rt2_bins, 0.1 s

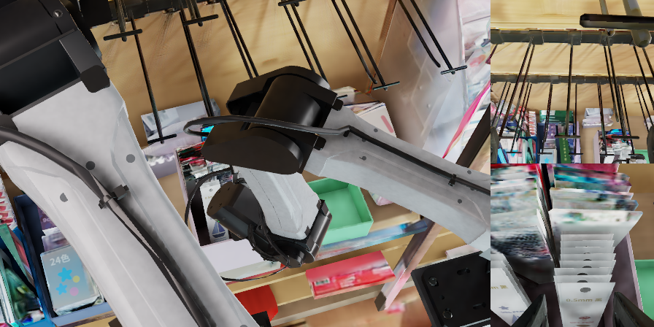R 307 25 240, 73 -2 -68, -1 -100 2, 45. L 278 242 825, 84 2 -54, 2 -100 1, 98. Camera -146 162 1227, 46 -13 -88, -27 -96 0

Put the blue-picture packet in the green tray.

0 125 132 133 130 127 128 136 128 128 128 128 128 128 0
